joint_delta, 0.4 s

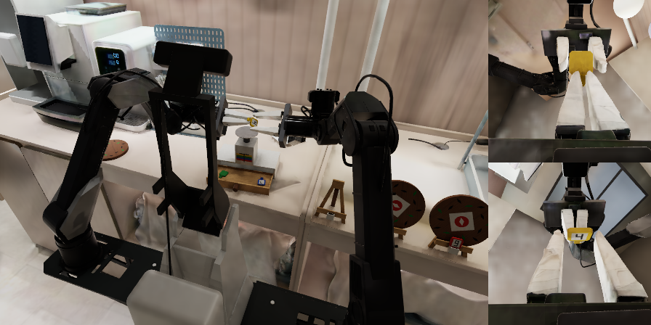R joints 22 128 -78 -32 67 124, 400 6 246, -1 100 -8, -81 -6 -58, 31. L joints -19 124 -61 -62 -65 -141, 393 34 251, 8 -100 0, 81 6 59, 9. Camera -317 -201 652, 76 26 -59, 32 -95 0

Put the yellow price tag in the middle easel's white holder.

R501502498499501501488 L501500500499500500497
